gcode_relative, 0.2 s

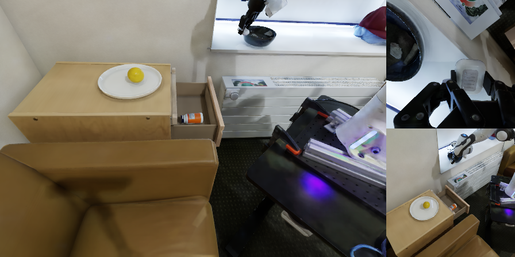R 633 -254 347, 33 -12 -94, -6 99 -15, 41. Camera 107 619 654, 47 -51 -72, -69 -72 6

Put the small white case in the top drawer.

G91 G1 X-5.7 Y53.1 Z-10.4 A-0.5 B3.3 C7.2 S1.1
